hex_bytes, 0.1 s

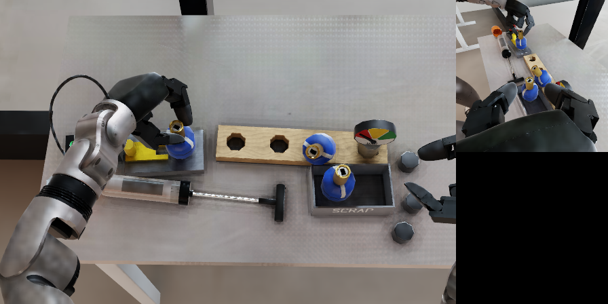R 219 680 258, -81 42 40, 44 0 90, 37, tips -13 59 129, -14 105 127, -47 42 59. L -95 771 362, 54 81 -23, 32 6 94, 19, tips 5 71 123, 7 97 130, 45 42 56. Camera 865, -3 92 39, 100 3 0

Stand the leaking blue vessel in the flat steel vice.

8008008008008008008E58008008008008008008008008007E88107F47F57FF817F24800800800800800800800800800
